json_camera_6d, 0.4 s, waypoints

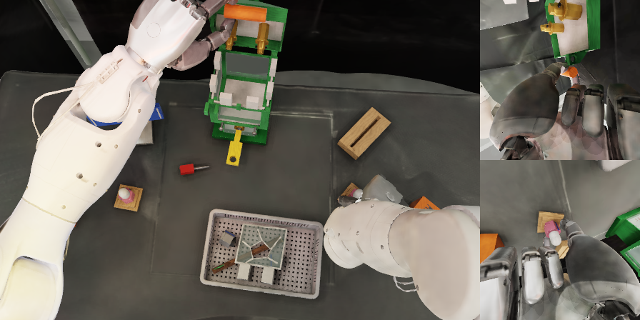R 252 78 939, -9 15 98, -93 35 -14, 43, tips -52 -68 200, -49 -121 200, -25 -77 96, -5 -80 91, 13 -87 82. L -13 -228 673, 70 -44 55, 7 -73 -68, 17, tips -42 82 193, -43 109 194, -25 77 98, -4 79 93, 14 85 83. Camera 950, 0 -30 -95
{"right": {"position": [0.252, 0.078, 0.939], "rotation": [0.363, 0.925, -0.108, -0.927, 0.348, -0.139], "gripper": 0.043, "thumb": [-0.052, -0.068, 0.200], "index": [-0.049, -0.121, 0.200], "middle": [-0.025, -0.077, 0.096], "ring": [-0.005, -0.080, 0.091], "little": [0.013, -0.087, 0.082]}, "left": {"position": [-0.013, -0.228, 0.673], "rotation": [-0.706, -0.516, 0.486, 0.070, -0.733, -0.677], "gripper": 0.017, "thumb": [-0.042, 0.082, 0.193], "index": [-0.043, 0.109, 0.194], "middle": [-0.025, 0.077, 0.098], "ring": [-0.004, 0.079, 0.093], "little": [0.014, 0.085, 0.083]}}

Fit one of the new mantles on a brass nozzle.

{"right": {"position": [0.252, 0.080, 0.944], "rotation": [0.363, 0.926, -0.108, -0.927, 0.347, -0.140], "gripper": 0.011, "thumb": [-0.048, -0.076, 0.198], "index": [-0.045, -0.111, 0.198], "middle": [-0.025, -0.077, 0.096], "ring": [-0.005, -0.080, 0.091], "little": [0.013, -0.087, 0.082]}, "left": {"position": [-0.013, -0.228, 0.673], "rotation": [-0.706, -0.515, 0.485, 0.070, -0.733, -0.677], "gripper": 0.000, "thumb": [-0.043, 0.081, 0.194], "index": [-0.043, 0.109, 0.194], "middle": [-0.025, 0.077, 0.098], "ring": [-0.004, 0.079, 0.093], "little": [0.014, 0.085, 0.083]}}
